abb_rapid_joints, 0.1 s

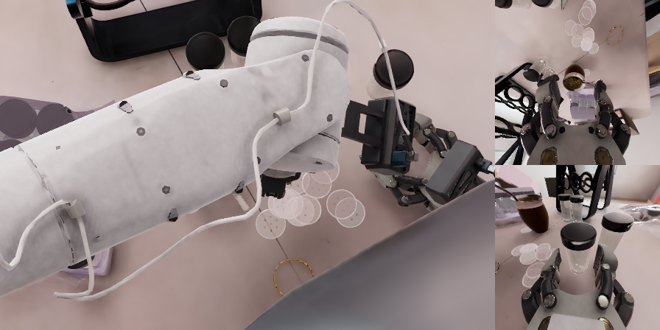R joints -121 -55 73 -92 -73 0 -41, 272 -216 49, 91 40 -6, 41 -91 0, 64. L joints -15 -92 18 -91 9 -34 -66, 300 -75 190, 0 0 -100, -80 60 0, 63. Camera 197 17 978, 13 -8 -99, -49 -87 0
T_ROB_R: MoveAbsJ [-121.3,-55.3,72.8,-92.0,-73.0,-0.5,-41.2], vmax, fine, tool0;
T_ROB_R: g_MoveTo 63.7;
T_ROB_L: MoveAbsJ [-14.6,-91.8,17.9,-91.0,9.2,-34.3,-65.9], vmax, fine, tool0;
T_ROB_L: g_MoveTo 62.8;

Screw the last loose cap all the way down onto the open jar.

T_ROB_R: MoveAbsJ [-124.9,-53.9,73.9,-93.0,-72.6,-0.2,-43.5], vmax, fine, tool0;
T_ROB_R: g_MoveTo 64.3;
T_ROB_L: g_MoveTo 63.6;
